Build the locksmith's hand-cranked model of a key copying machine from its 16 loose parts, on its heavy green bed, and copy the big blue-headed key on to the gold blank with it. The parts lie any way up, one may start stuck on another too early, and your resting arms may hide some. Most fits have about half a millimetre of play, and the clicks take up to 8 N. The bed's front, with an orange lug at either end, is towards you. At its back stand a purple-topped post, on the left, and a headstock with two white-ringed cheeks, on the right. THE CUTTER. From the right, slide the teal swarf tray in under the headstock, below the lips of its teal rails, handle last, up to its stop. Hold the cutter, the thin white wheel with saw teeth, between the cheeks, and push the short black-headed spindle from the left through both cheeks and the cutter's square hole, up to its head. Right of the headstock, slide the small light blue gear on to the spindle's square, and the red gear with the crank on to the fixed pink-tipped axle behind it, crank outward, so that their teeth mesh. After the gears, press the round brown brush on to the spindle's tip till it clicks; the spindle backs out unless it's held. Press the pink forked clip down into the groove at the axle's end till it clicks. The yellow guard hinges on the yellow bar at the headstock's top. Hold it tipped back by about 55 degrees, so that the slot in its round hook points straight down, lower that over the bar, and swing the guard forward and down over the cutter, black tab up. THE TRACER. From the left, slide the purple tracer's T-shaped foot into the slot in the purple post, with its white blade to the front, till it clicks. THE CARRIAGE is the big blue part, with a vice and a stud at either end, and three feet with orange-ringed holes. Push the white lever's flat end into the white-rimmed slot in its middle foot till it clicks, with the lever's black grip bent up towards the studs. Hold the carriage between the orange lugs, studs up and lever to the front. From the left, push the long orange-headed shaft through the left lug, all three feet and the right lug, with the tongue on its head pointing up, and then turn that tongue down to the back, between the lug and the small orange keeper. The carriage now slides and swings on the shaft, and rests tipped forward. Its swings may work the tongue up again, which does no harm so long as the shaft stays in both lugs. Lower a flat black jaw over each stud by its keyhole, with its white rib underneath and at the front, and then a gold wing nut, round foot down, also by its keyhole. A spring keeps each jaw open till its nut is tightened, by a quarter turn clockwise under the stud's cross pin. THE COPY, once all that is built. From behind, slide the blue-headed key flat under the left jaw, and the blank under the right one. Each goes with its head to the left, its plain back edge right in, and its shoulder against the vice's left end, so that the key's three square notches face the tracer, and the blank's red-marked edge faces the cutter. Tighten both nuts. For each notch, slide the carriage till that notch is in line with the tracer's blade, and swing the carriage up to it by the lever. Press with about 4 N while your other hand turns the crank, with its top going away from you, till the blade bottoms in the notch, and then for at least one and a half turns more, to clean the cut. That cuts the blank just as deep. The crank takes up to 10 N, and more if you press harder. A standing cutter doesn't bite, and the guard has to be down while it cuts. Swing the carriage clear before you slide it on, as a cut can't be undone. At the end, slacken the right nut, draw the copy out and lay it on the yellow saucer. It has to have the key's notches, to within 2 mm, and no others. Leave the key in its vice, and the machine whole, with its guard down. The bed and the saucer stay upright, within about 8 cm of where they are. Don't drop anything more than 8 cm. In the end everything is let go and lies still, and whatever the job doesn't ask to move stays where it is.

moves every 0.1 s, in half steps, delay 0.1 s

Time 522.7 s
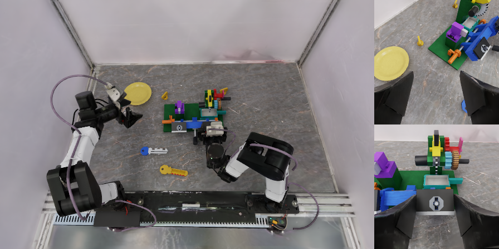C561 R515714371498500600600500502065 L438692378572530562565501424081

R498506504
R500506504
R500504504
hold
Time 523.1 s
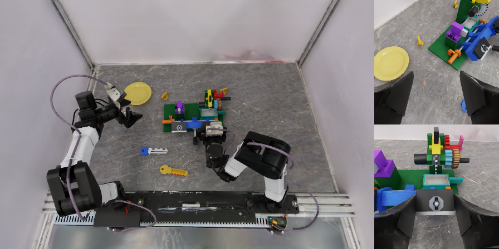C561 R515716371498500600600500502065 L438692378572530562565501424081

hold
hold
hold
R500500500502498501517
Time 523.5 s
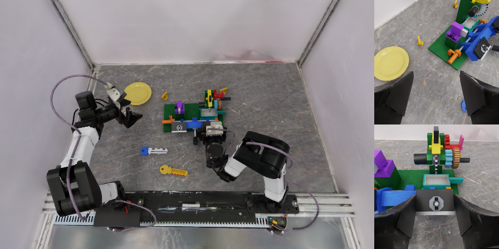C561 R515716372498500600600500502065 L438692378572530562565501424081

R500500500502498501517
R499500497502498501517
hold
hold
